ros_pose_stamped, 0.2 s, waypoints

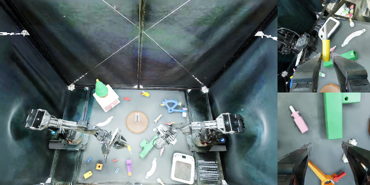R -18 -170 86, -15 25 -96, 71 70 7, 55. L -90 68 257, -36 -88 -32, -57 48 -67, 13. Camera -217 19 1256, 44 -1 -90, 1 -100 2
right_pose: {position: {x: -0.0181, y: -0.1698, z: 0.0858}, orientation: {x: -0.379, y: -0.914, z: -0.088, w: 0.117}}
right_gripper: {position: 0.0549}
left_pose: {position: {x: -0.0905, y: 0.0676, z: 0.2575}, orientation: {x: 0.160, y: -0.797, z: 0.484, w: 0.323}}
left_gripper: {position: 0.0130}

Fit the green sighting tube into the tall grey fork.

right_pose: {position: {x: -0.0308, y: -0.1401, z: 0.0691}, orientation: {x: -0.361, y: -0.924, z: -0.048, w: 0.117}}
right_gripper: {position: 0.0539}
left_pose: {position: {x: -0.0357, y: 0.0696, z: 0.2512}, orientation: {x: 0.337, y: -0.750, z: 0.476, w: 0.311}}
left_gripper: {position: 0.0000}
